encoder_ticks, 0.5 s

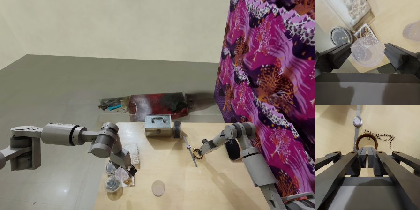R joints 114 -93 -80 -81 5 88 -11, 565 -266 53, 25 10 -96, 36 -93 0, 3. L joints 38 78 -14 -96 -53 89 -66, 430 168 115, 0 0 -100, -48 -88 0, 73. Torso joints 45. Base. Camera 104 -1 887, 73 0 -68, 0 -100 0
3345,993,1138,1128,2103,3044,1927,3,2476,2936,1888,956,1444,3060,1297,73,45,0,0,2048

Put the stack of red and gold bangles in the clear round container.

3368,993,1134,1217,2098,2972,1923,3,2476,2936,1888,956,1444,3060,1297,70,45,0,0,2048
